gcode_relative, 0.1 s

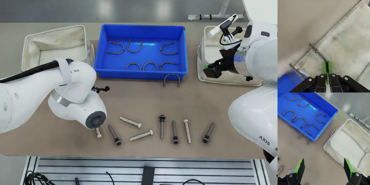R 445 -233 291, 64 16 -75, 53 -80 28, 86. L 518 298 67, 76 44 -48, -1 74 67, 5. Camera -1 0 853, 49 3 -87, 2 -100 -2

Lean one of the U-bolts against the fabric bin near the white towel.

T1 G91 G1 X0.0 Y0.0 Z0.0 A0.0 B0.0 C0.0 S86.8
T2 G91 G1 X-0.5 Y0.4 Z1.7 A0.0 B-0.1 C-0.2 S16.7
